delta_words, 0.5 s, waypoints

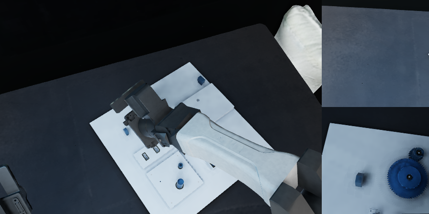R -30 696 268, -38 85 38, 71 0 71, 10. L -294 547 79, -27 69 67, 92 -1 38, 74. Camera 755, 1 89 46, 100 -1 0

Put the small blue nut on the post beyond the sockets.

R left 2 down 5 ccw 1 tipright 1 close 10 L right 0 tipaway 0
